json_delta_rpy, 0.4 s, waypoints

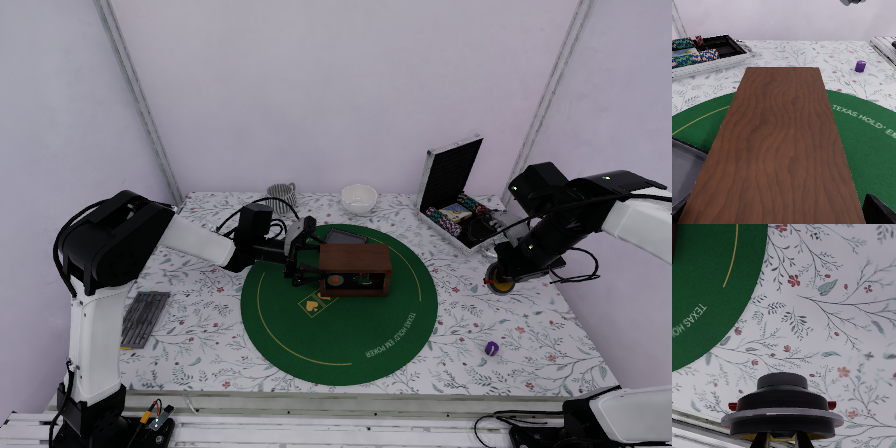R 240 -316 181, 24 10 -96, 30 -95 -3, 15. L 356 42 97, 3 -96 -27, -100 -4 0, 94. Camera -167 -1 655, 76 2 -65, 2 -100 0

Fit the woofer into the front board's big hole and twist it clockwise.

{"right": {"position": {"x": -0.1, "y": 0.0, "z": 0.0}, "grip": 0.00}, "left": {"position": {"x": 3.9, "y": -8.5, "z": 5.4}, "rotation": {"roll": -0.8, "pitch": -0.1, "yaw": -0.6}}}
